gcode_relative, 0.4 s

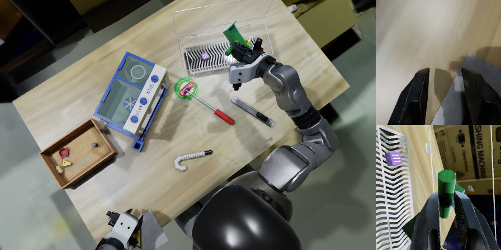R 266 -339 144, 91 -11 -41, 35 -36 87, 13. L 176 183 30, 12 -60 -79, -98 -19 0, 31. Camera 149 -13 835, 10 -12 -99, -76 -65 0

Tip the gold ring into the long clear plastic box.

T1 G91 G1 X-8.3 Y-7.6 Z5.8 A8.2 B-8.1 C-0.7 S0.0
T2 G91 G1 X0.0 Y0.0 Z0.0 A0.0 B0.0 C0.0 S32.3
